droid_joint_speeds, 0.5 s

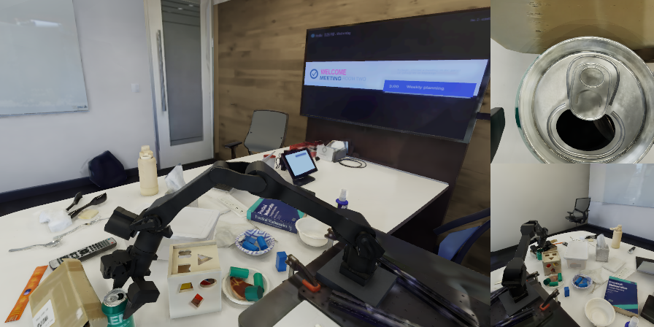R joints 44 154 115 -29 -20 -39, 372 438 99, 2 50 -87, 100 -6 -2, 86. Camera -179 566 636, 68 -65 -33, -68 -73 4

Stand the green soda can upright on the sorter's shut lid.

[0.01, 0.05, 0.01, 0.06, 0.01, 0.02, 0.00]
